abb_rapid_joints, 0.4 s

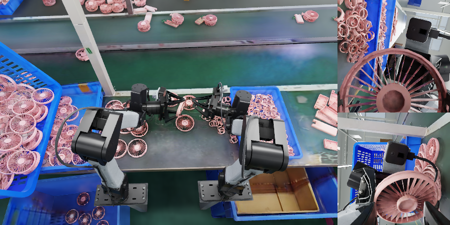R joints -12 90 28 46 -78 67, 322 -110 165, 40 91 -6, 9 -11 -99, 43. L joints -16 100 42 34 67 -76, 316 -42 148, 9 -98 -16, 15 -14 98, 88. Camera -119 3 825, 52 0 -86, -3 -100 -2
T_ROB_R: MoveAbsJ [-12.1,90.0,28.2,45.8,-77.7,66.8], vmax, fine, tool0;
T_ROB_R: g_MoveTo 43.5;
T_ROB_L: MoveAbsJ [-15.6,99.5,41.9,33.8,67.2,-75.7], vmax, fine, tool0;
T_ROB_L: g_MoveTo 88.3;

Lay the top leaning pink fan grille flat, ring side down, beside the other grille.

T_ROB_R: MoveAbsJ [-18.5,87.0,52.4,-18.4,-68.8,18.7], vmax, fine, tool0;
T_ROB_R: g_MoveTo 44.1;
T_ROB_L: MoveAbsJ [-21.9,90.1,44.8,0.2,47.5,-47.6], vmax, fine, tool0;
T_ROB_L: g_MoveTo 77.8;
